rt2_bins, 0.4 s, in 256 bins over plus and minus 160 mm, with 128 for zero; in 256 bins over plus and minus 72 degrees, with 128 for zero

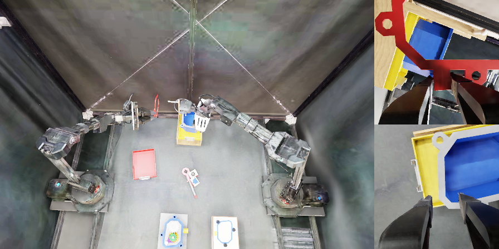R 285 -24 218, 6 35 -94, 99 -17 1, 24. L 349 178 173, 24 -95 -20, 42 -9 91, 15. Camera -167 16 1135, 44 0 -90, 2 -100 1

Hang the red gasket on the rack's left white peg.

0 128 128 128 128 128 128 172 128 102 128 128 128 129 255
